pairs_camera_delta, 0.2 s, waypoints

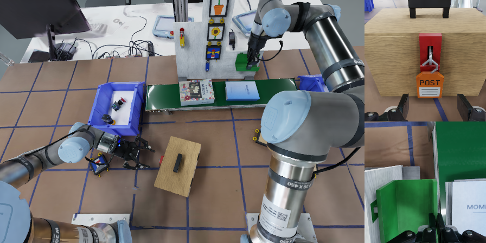R 333 -274 838, 5 56 82, -5 83 -56, 5. L -139 165 740, 86 41 31, -29 88 -38, 66. Camera 814, -6 -41 -91

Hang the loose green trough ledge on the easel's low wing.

R: position x=+0 y=-4 z=+0 rotation rx=-1.8 ry=+0.5 rz=-0.1 grip=-5 | L: rotation rx=+0.0 ry=+0.0 rz=+0.1 grip=-1
